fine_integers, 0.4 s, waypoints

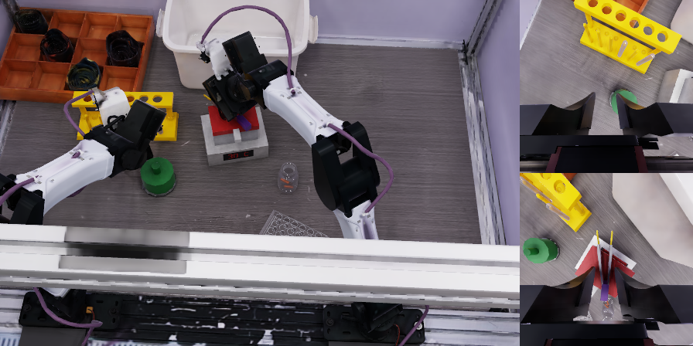R 439 10 129, 43 46 -78, 72 -69 -1, 40. L 320 227 115, 64 35 -68, 48 -88 -1, 43. Camera -391 -88 1284, 50 2 -87, 5 -100 0
43895,1043,12907,-25124,-10684,-8783,3983,32035,22692,11512,-26275,-6603,-11364,4264

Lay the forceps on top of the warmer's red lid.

38636,-2784,20079,-25102,-10670,-8983,4046,32015,22686,11521,-26283,-6600,-11356,4376
